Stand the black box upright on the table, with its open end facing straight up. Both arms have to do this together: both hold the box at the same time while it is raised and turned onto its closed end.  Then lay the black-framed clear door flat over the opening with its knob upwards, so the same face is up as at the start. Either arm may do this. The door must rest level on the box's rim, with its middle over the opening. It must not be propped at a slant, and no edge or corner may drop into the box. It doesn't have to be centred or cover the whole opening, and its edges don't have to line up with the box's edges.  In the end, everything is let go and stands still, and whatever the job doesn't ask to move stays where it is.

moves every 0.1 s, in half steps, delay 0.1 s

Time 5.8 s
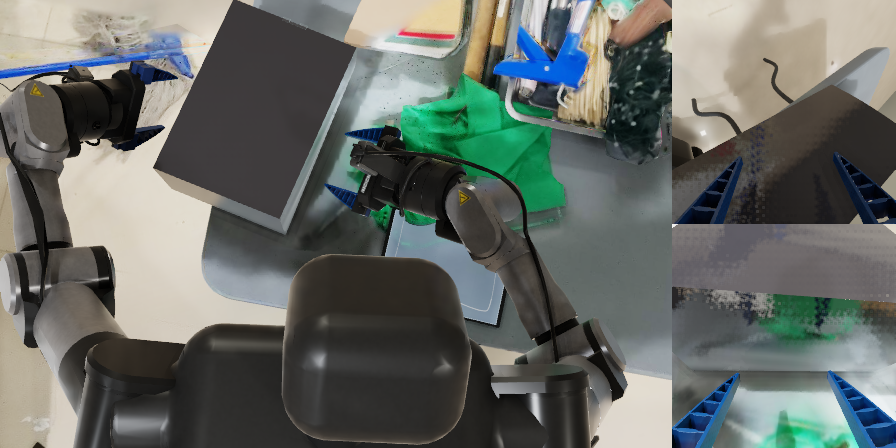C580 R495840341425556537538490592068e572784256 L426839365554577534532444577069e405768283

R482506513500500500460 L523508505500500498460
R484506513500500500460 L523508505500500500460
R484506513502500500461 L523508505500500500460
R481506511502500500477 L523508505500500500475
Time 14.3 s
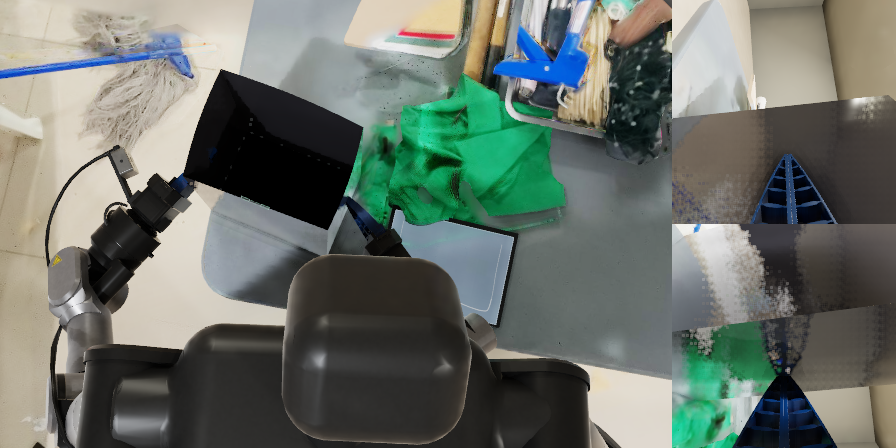C580 R499825321444509582506401514000e573783219 L447824340567494574498400494000e414787243

R491500491 L512504488
R495500491 L509504491
R496500490 L507504495
R497498494 L506502497
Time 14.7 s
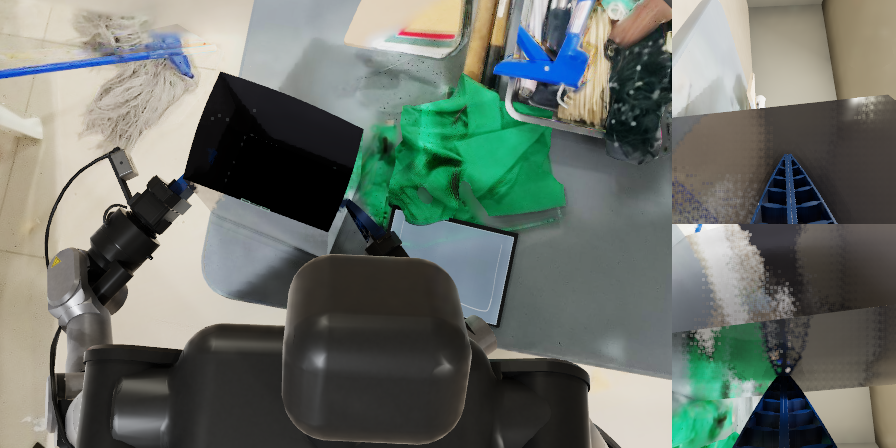C580 R499825320444509582506401515000e574782219 L447824339568493573497400494000e414787244

R495498497 L506502497e490496502
R495496497 L505502495e490496500
R495498497 L505504495
R496498499 L503504495
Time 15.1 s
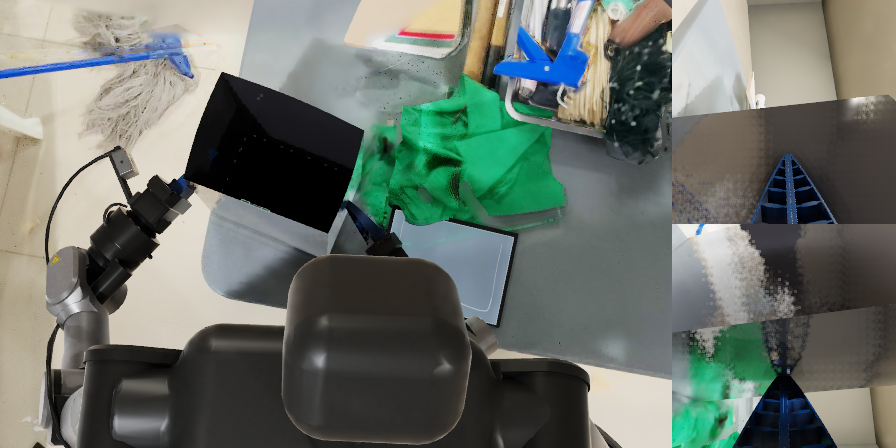C580 R499825319443509582506401515000e574782219 L447824339569493572497400494000e413786244

R496498499 L505502495
L506502497
L504502497
L504502497
L504502497
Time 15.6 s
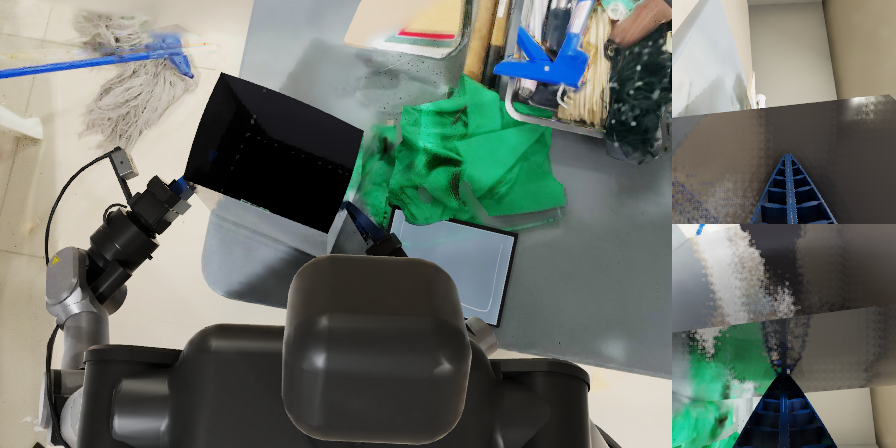C580 R499825319443509582506401515000e574782219 L447824339569494572497400494000e413786244

L504500497
L504500497
L504500497
L504500497
L504500497
R504498497 L498500500
R511498494 L492500503
R517490489 L484492504500500500540
R521484489 L475484506500498502540
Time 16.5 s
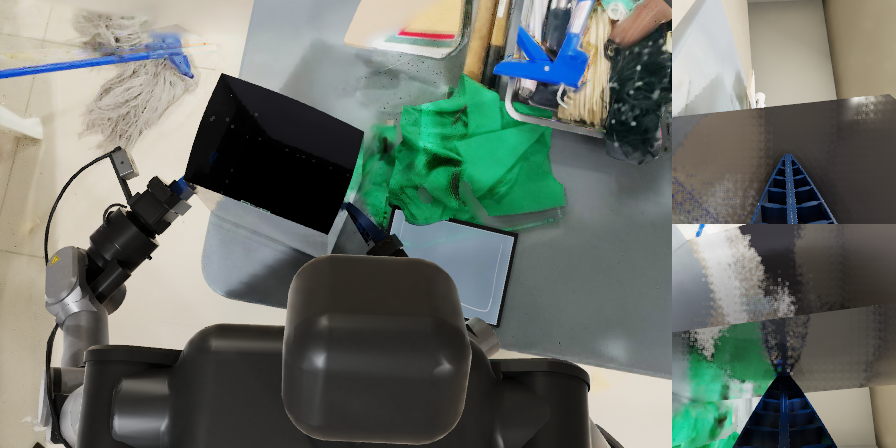C580 R500824318443508581506401514000e575781218 L447824339570493571497400494011e412786244

R521482489 L470478505502498502540
R522482488 L468478505500498500530
R524482488 L470476505500498500517
R523484490 L470478505500496500506
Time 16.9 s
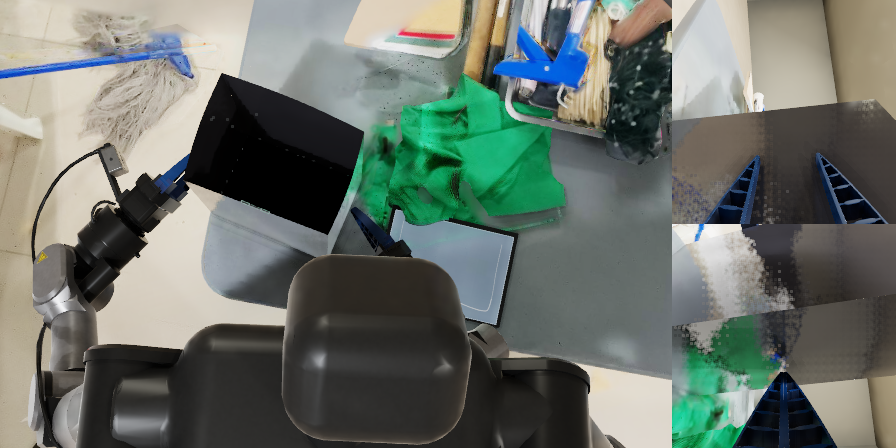C580 R503819315443508581506401515000e578779215 L443820339570494571497400494059e410785243

R516492496 L479488505
R510498500 L486496504
R509502503 L491498505
R507502503 L491498505
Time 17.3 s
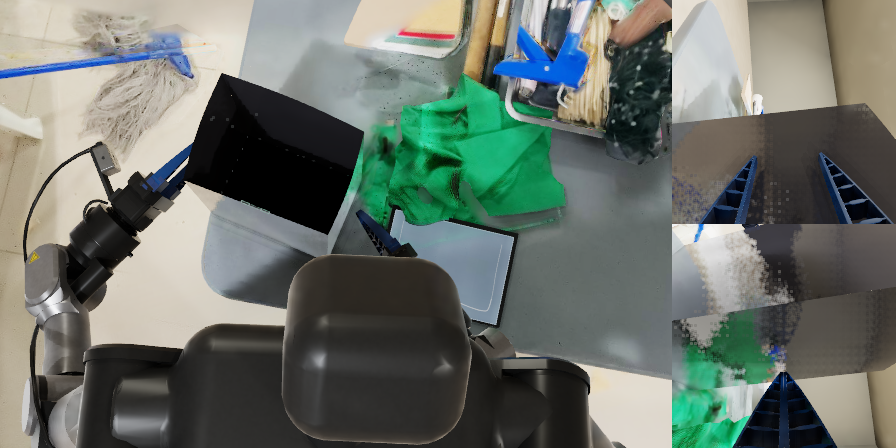C580 R504818314443508581506401515000e580777214 L441819339570494571497400494059e408784242

R507502503 L491498505
R507502503 L491496505
R504502501 L494498503
L496498503
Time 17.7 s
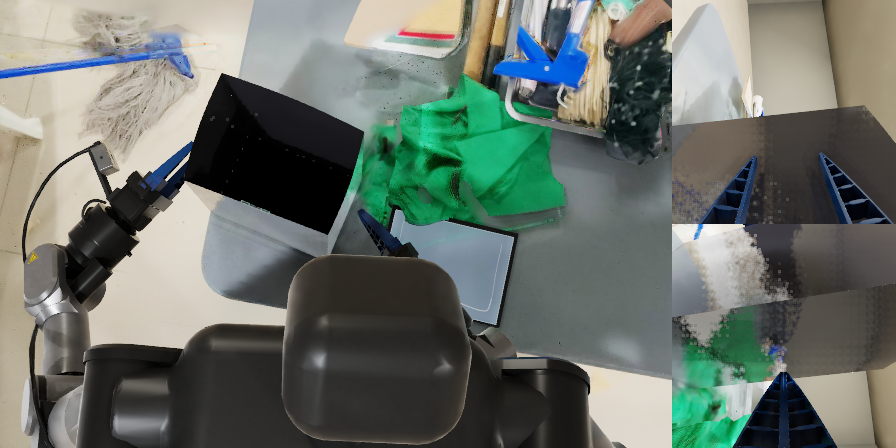C580 R505818314443509582506401515000e580777214 L441818340569494572497400494059e408784242

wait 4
R500502500e502500502
R498510498498496498500e510500511
R491518495494492499500e522498525
R491528495490488498500e533496541
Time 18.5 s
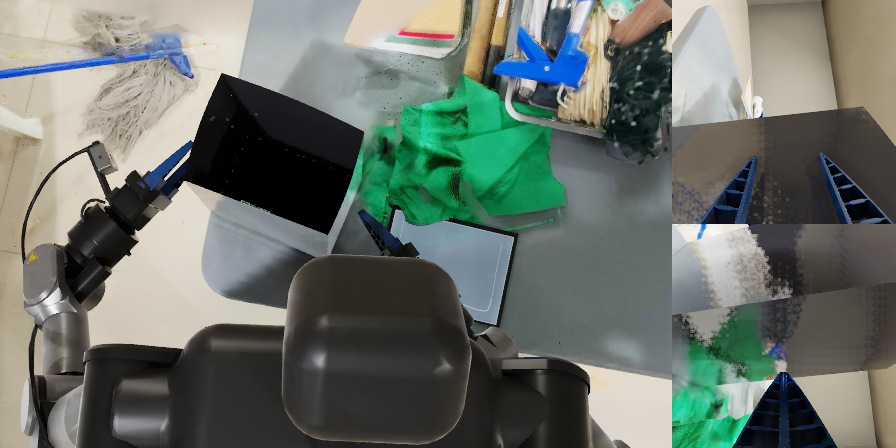C580 R505820314442511580505402517000e583777217 L440818340569494572497400494059e408784242

R493538495489484494500e540492552
R503546495486484490500e546486562
R516556496484484486500e551478569
R532564497483484482500e552472573
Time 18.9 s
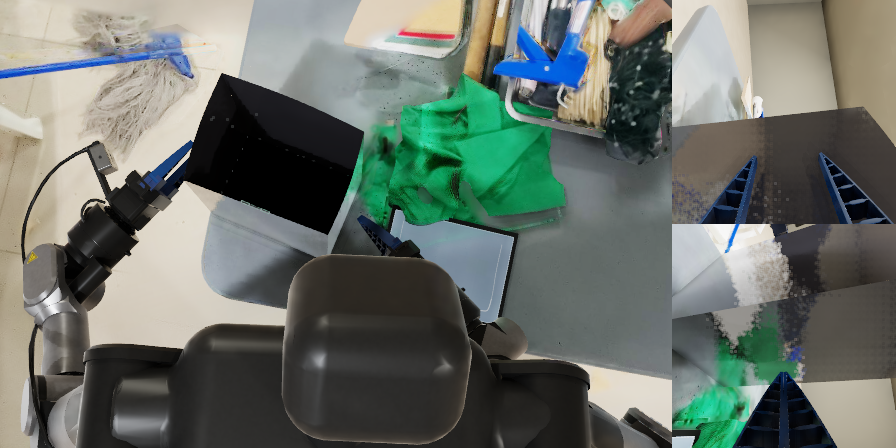C580 R506830313435523572497404528000e591773227 L440818340569494572497400494059e408784242

R553568502482486476500e552464575
R572568509482488472500e549456571
R589564515481492471500e545450568
R607556522483496470500e540446563
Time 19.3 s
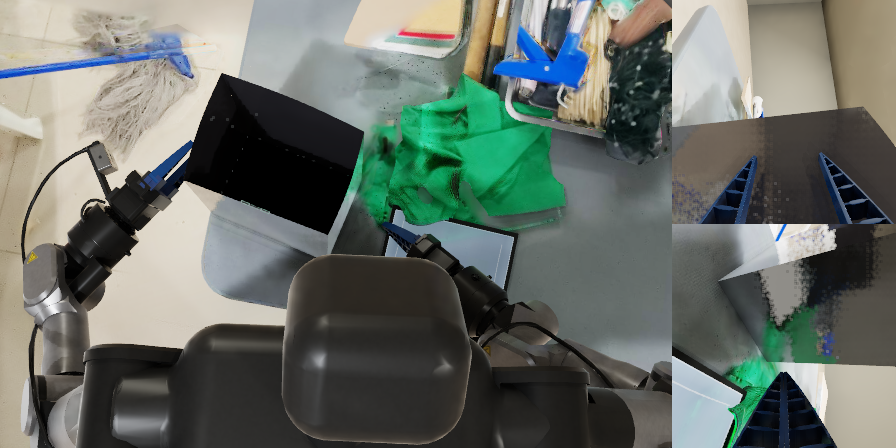C580 R520844314436545563478411541000e601765241 L440818340569494572497400494059e408784242

R615544525486500472500e535444555
R618534528488504472500e529446546
R609524526490506475500e524450537
R594514522493506479500e518458528
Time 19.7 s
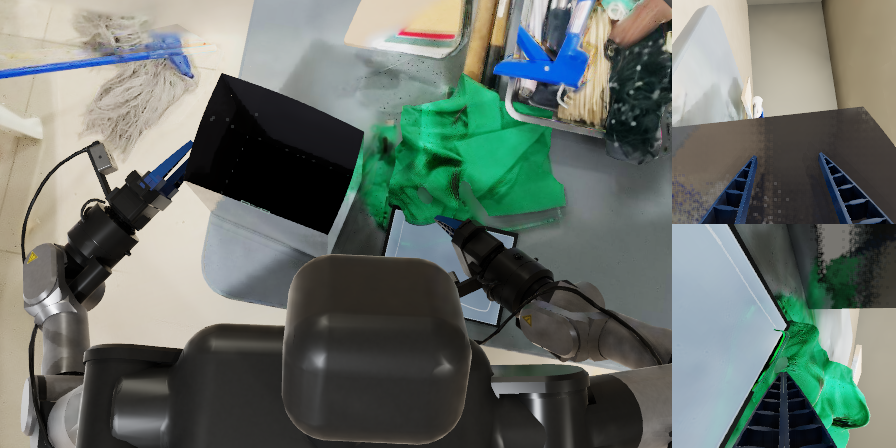C580 R544852319448562559463422550000e607755250 L440818340569494572497400494059e408784242

R573506517496504484500e513468520
R542502512499502492500e508480511
R517502505e503492506
hold
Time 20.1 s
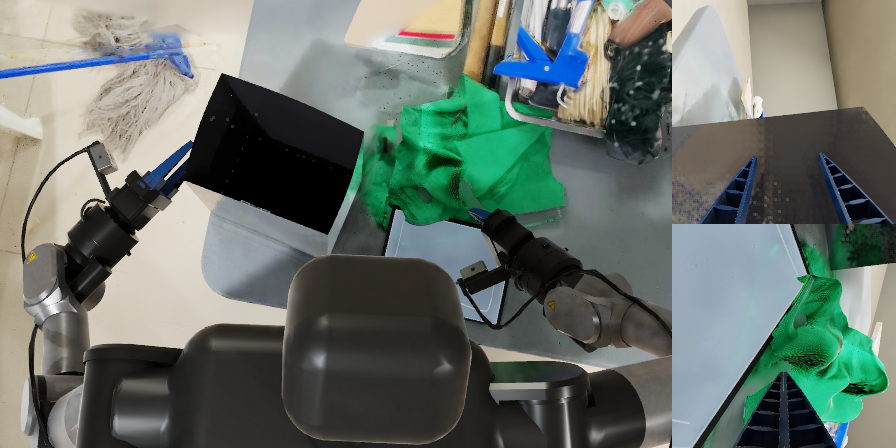C580 R554853321454567558459425552000e609750254 L440818340569494572497400494059e408784242

hold
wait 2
R502506500498484498500
R500510498497468496500
R505512503499462494500
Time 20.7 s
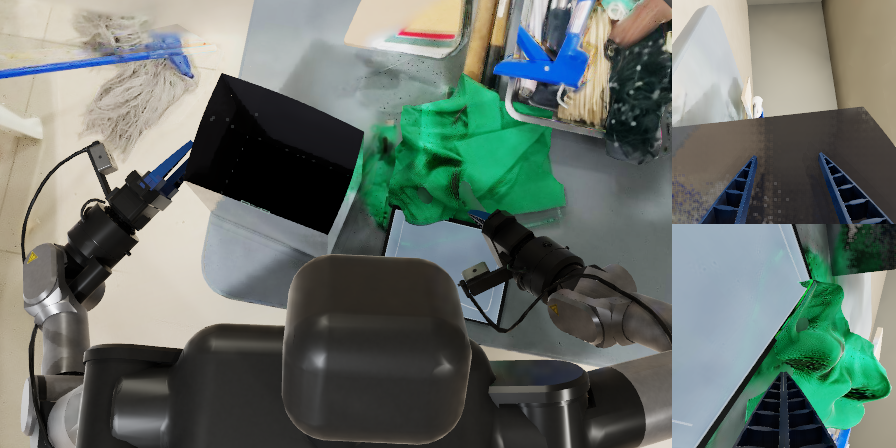C580 R554854320448568552454426549000e608749258 L440818340569494572497400494059e408784242

R503510506501464494500
R499508506501474496500
R499508504500476498500
R496508501500474498500
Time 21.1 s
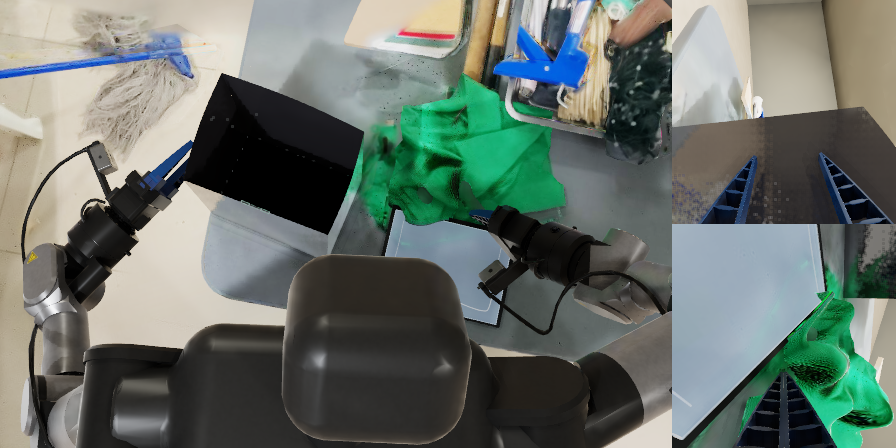C580 R554856321440569540443427539000e605746269 L440818340569494572497400494059e408784242

R500508502499476496500e485506519
R498506502500486498500e496508501
R499504506502488498500
R498506498500482498500
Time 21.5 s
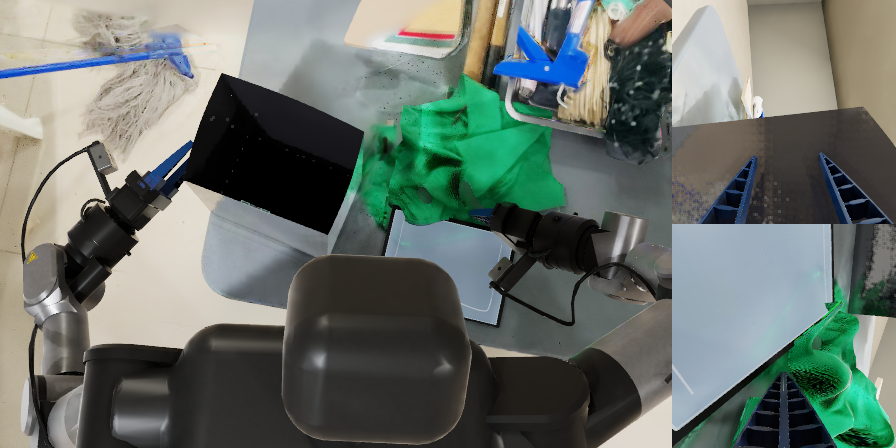C580 R554858321436570532437429531000e602747273 L440818340569494572497400494059e408784242

R498506500500480498500
R500508500500482498500e487516508
R498508500500490500500e493518495
R499506504
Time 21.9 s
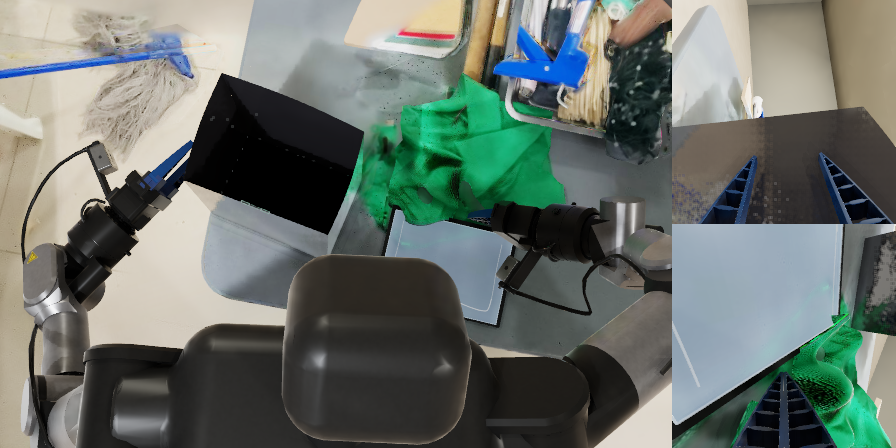C580 R554859321434571524433429524000e600749276 L440818340569494572497400494059e408784242

R498508500
R498508500
R498508498
R498508498
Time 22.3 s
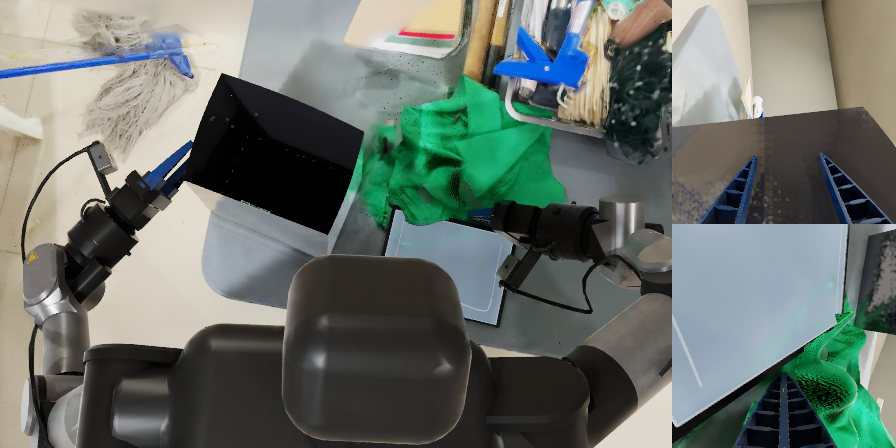C580 R554860321434571524433429524000e599751275 L440818340569494572497400494059e408784242

R498506500
R498504498
R499504496
R499504496
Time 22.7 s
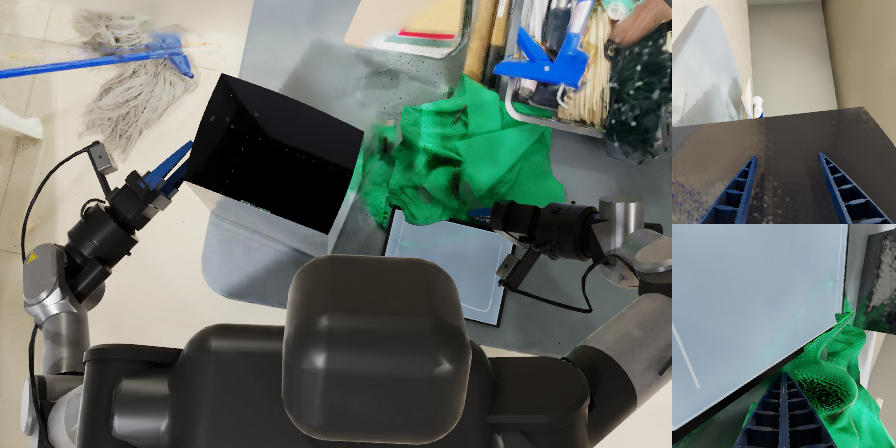C580 R554860321433570524434429524000e599751275 L440818340569494572497400494059e408784242

R499504496
R499504496
R499504496
R499504496
R499504496
R499504496
R499504496
R499504496
R499504496
R499504496
R499502494
R499500492
R495500481500502498500
R494500473500504500500
R493500467498504502500
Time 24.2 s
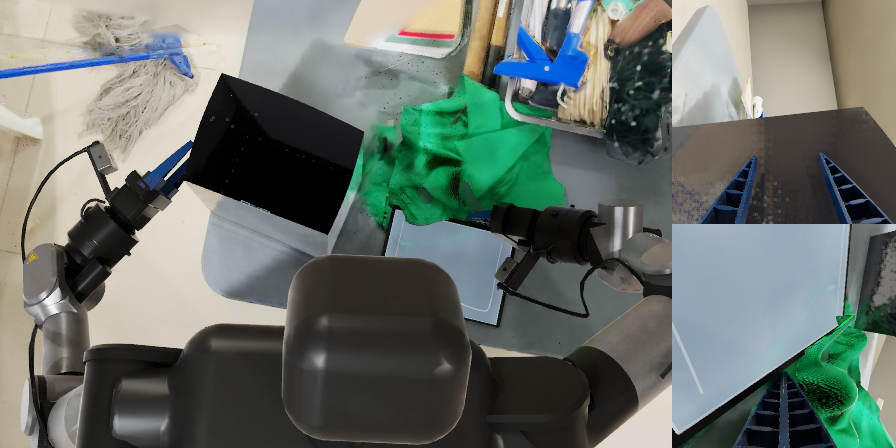C580 R553860319434571525433429524000e600750274 L440818340569494572497400494059e408784242

R493500467498506500500
R493500467498506500500
R493500471
R494500473500504500500e515502469
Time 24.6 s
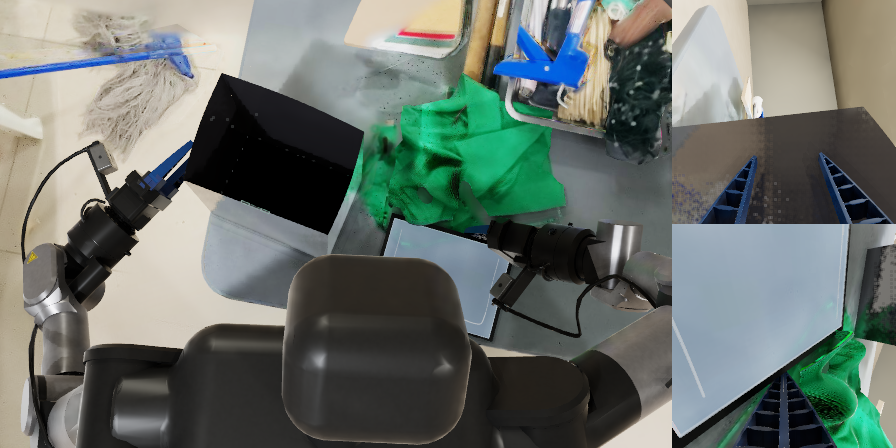C580 R552860313435571527435429527000e604749269 L440818340569494572497400494059e408784242

R493500471500506500500e517502465
R493500467498508502500
R495500468498506502500
R495500468500506500500
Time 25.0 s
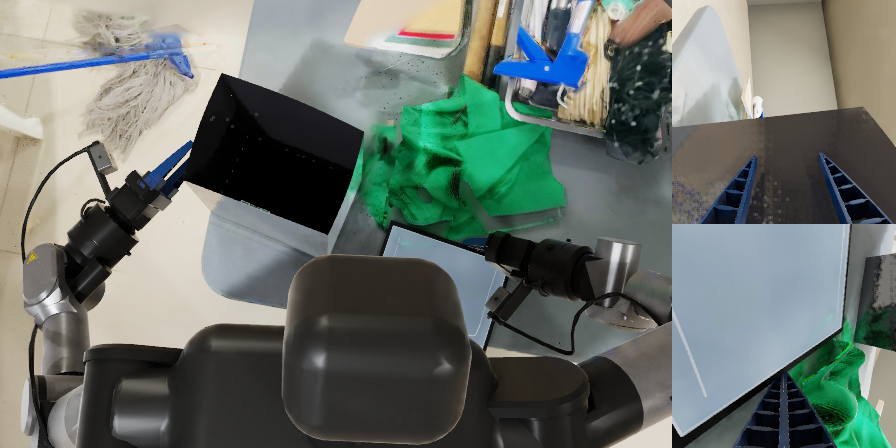C580 R552860308436571530436429529000e606749264 L440818340569494572497400494059e408784242

R496500472
R495500481
R498500498
R500498510
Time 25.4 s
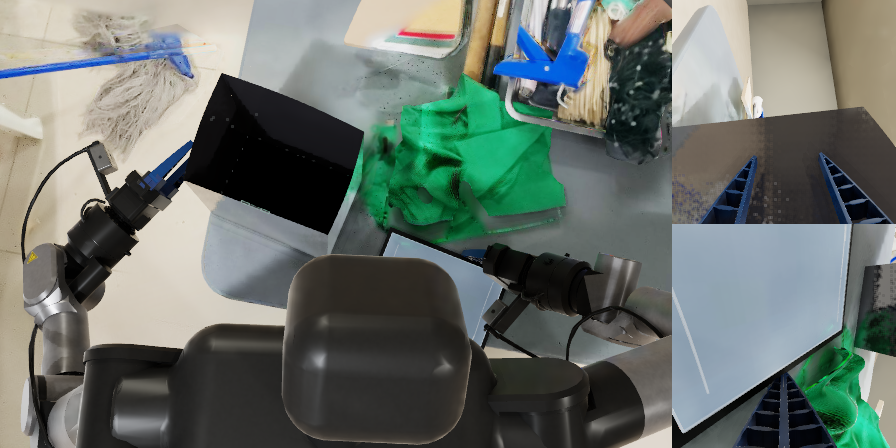C580 R551860304437571531436429531000e608749259 L440818340569494572497400494059e408784242

R501486508503506506500
R501474506508512511500
R500474500508514511500
R498474498508514511534
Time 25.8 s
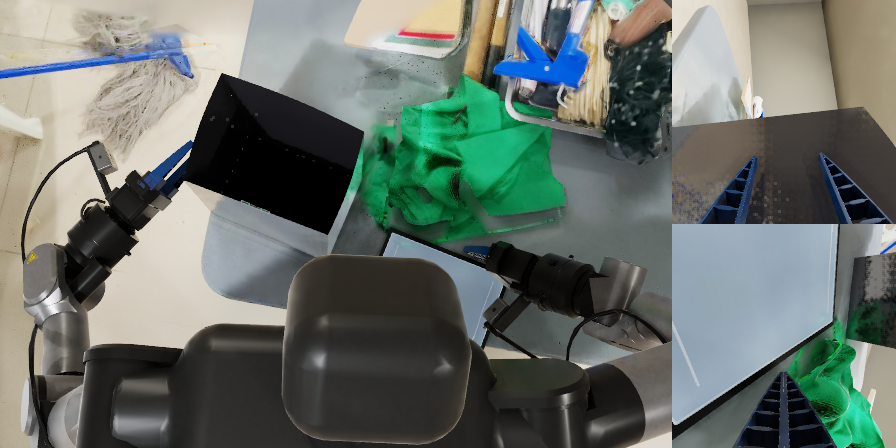C580 R551857305435566538442425532000e609749256 L440818340569494572497400494059e408784242

R498470498508516513534
R498470498508516513524
R498478498507512509506
R500490498503506506500
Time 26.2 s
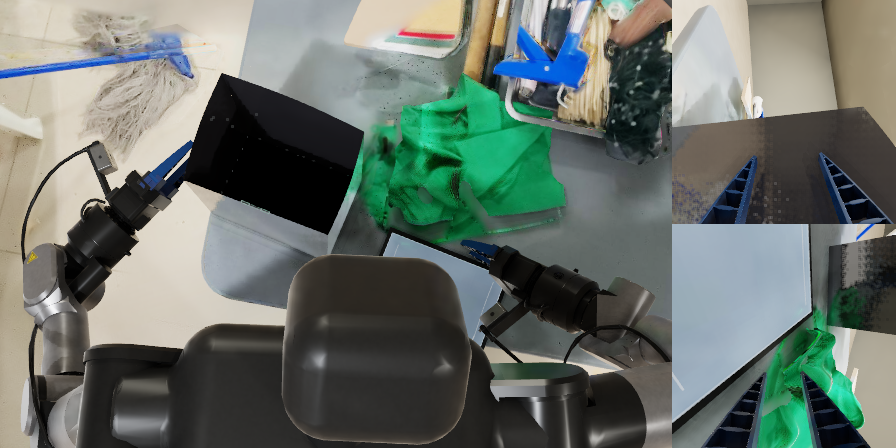C580 R551852305435559548451419532034e610750250 L440818340569494572497400494059e408784242

R500496500
hold
hold
hold
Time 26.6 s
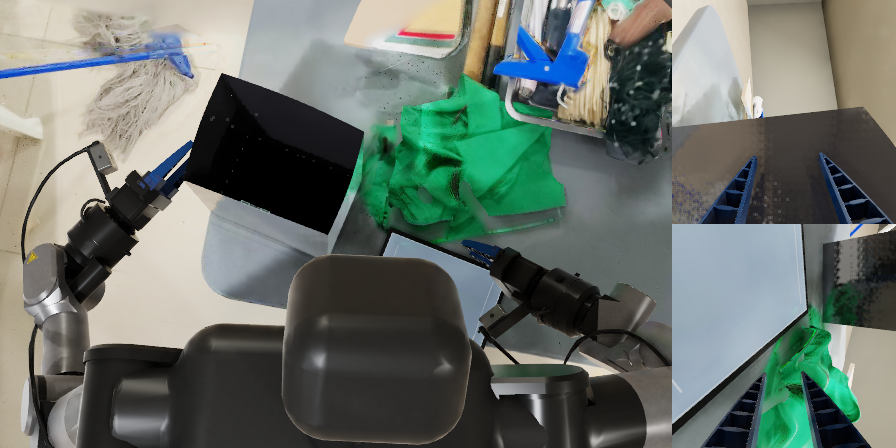C580 R551851305435558549452418533034e610750248 L440818340569494572497400494059e408784242

R497500496e499502496
R492502487503500504500e498510484
R488504472505502509500e493520469
R487508455506506511500e489528453
R491510441506508511500e486530437
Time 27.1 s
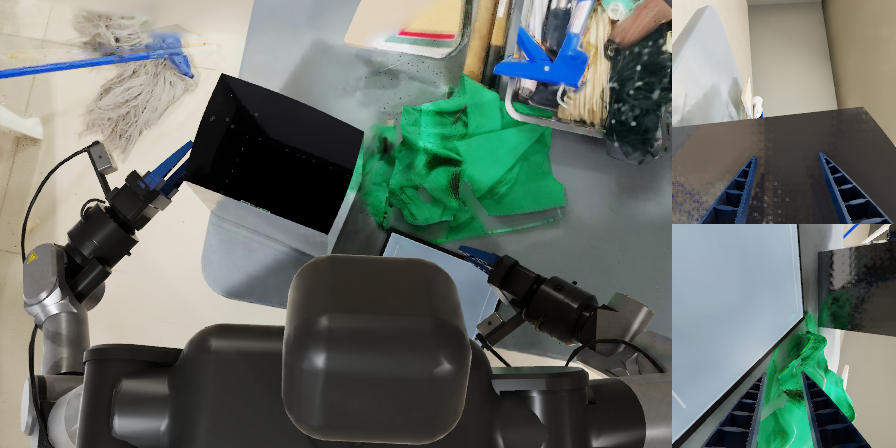C580 R549851302433553551456416531034e609753244 L440818340569494572497400494059e408784242

R497510428506512513500e482532424
R505510414504514514500e476528413
R513508403504516512500e471520405
R525504397503520508500e469510402
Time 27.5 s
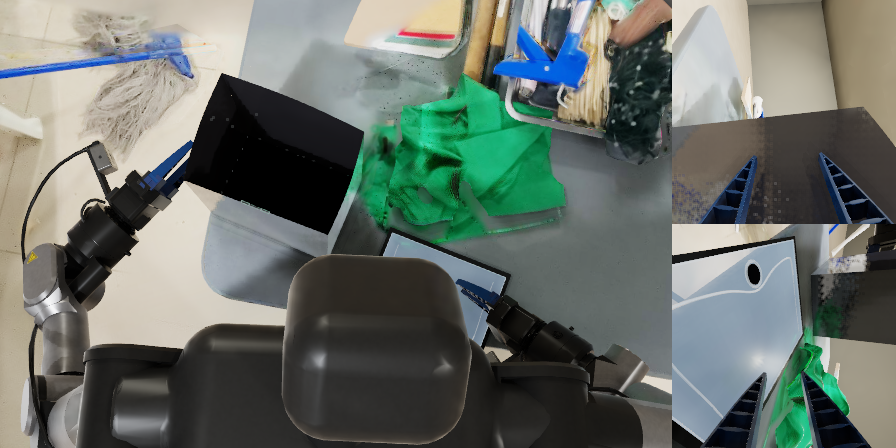C580 R548852287432544558467410529034e605758229 L440818340569494572497400494059e408784242

R530502390503520504500e467500402
R532500390500520500500e463492407
R532496396498518498500e465486416
R530492408498514498500e469482432
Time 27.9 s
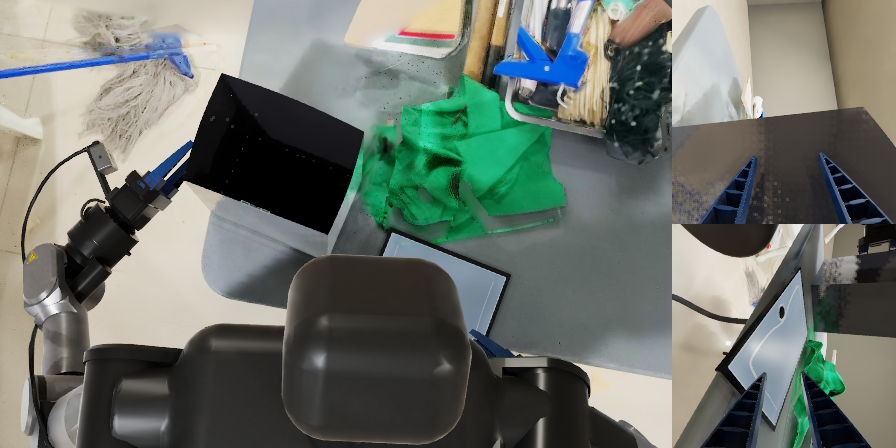C580 R554851263439541568473409531034e598758209 L440818340569494572497400494059e408784242

R525494427497512496500e476484449
R515496455498508498500e485490470
R505498483e492496487
hold
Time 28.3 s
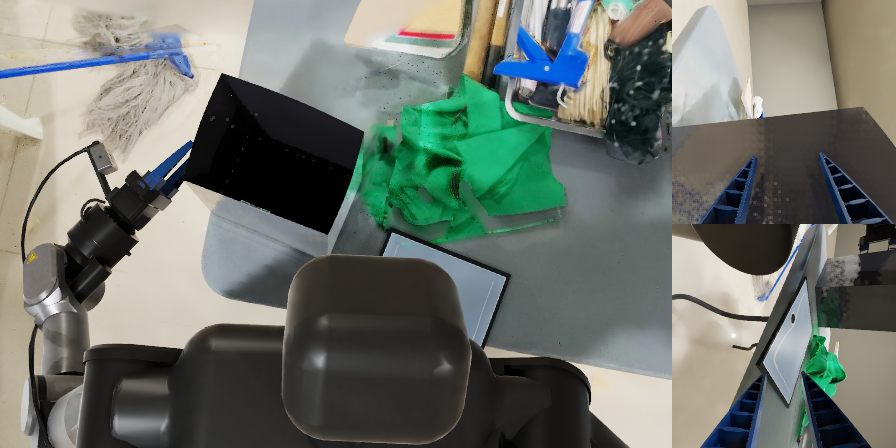C580 R557851253443542571474409534034e595756201 L440818340569494572497400494059e408784242

hold
hold
hold
R502512500
R500524502
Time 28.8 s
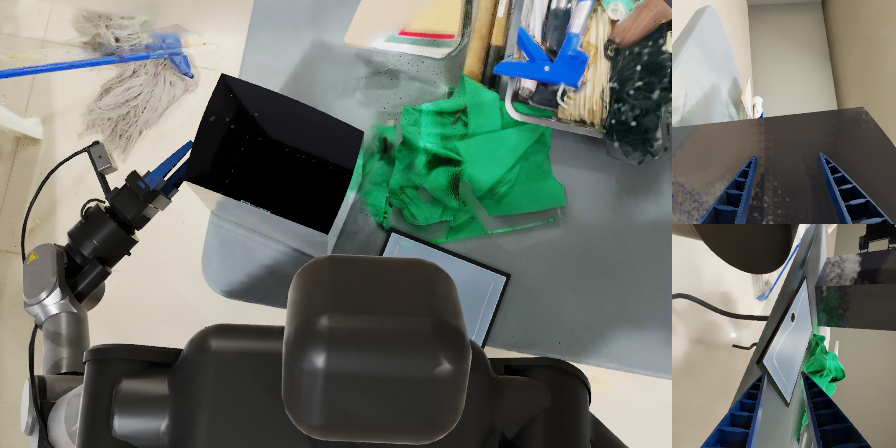C580 R558851253444542571474409534034e594757201 L440818340569494572497400494059e408784242

R499526504500500498500
R497524505e500522526
R498524502e503522530
R496524501
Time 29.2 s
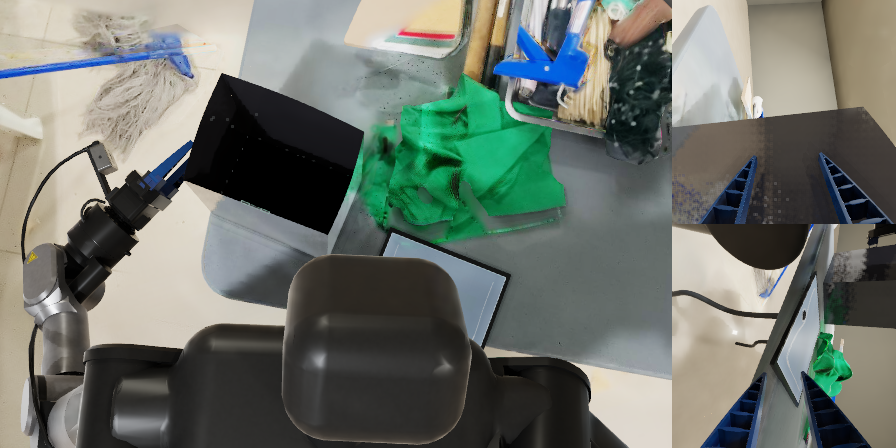C580 R558857253444543571474410534034e592762204 L440818340569494572497400494059e408784242

R498522502
R496516503
R493510507
R491506509e508502515
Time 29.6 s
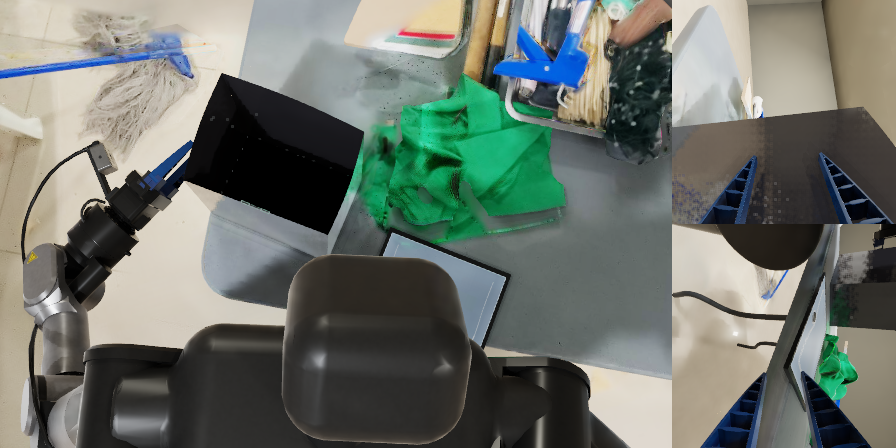C580 R557860254444543571473410534034e591765207 L440818340569494572497400494059e408784242

R491506509e508502515
R489506508498498500500
R493506509
R493502509
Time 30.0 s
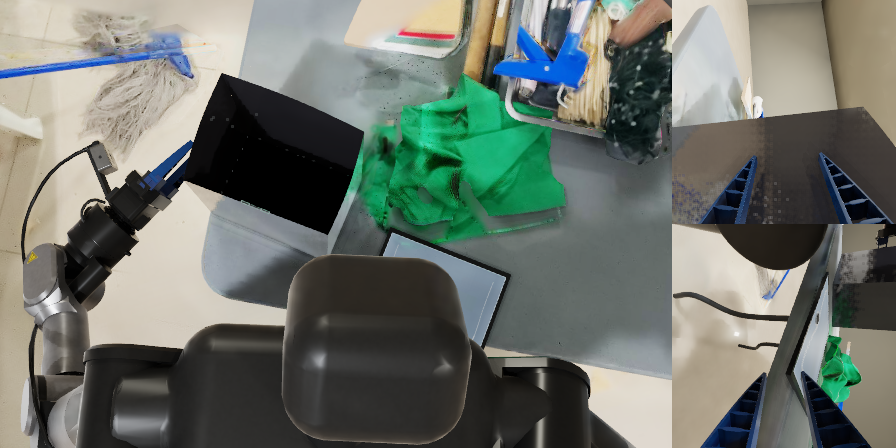C580 R556861255444544571473410535034e591766209 L440818340569494572497400494059e408784242

R495502507
R493500507
R493500507
R493500509
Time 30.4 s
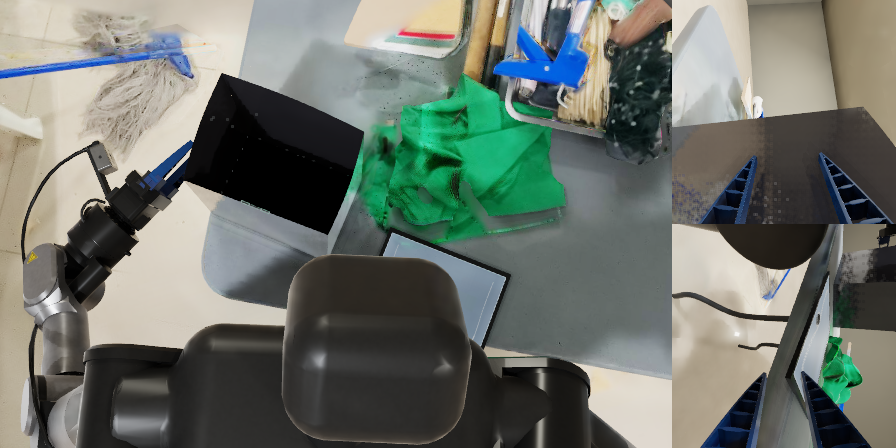C580 R555862256444544571473410535034e591766209 L440818340569494572497400494059e408784242

R493500509
R493500509
R493498509
R493498509
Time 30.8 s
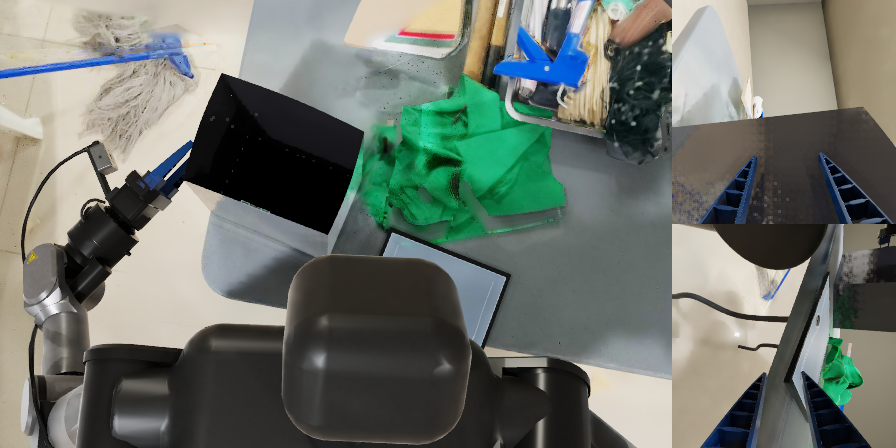C580 R554862257444544570473410535034e591767209 L440818340569494572497400494059e408784242

R495498509
R497500509
R496500511
R496500511
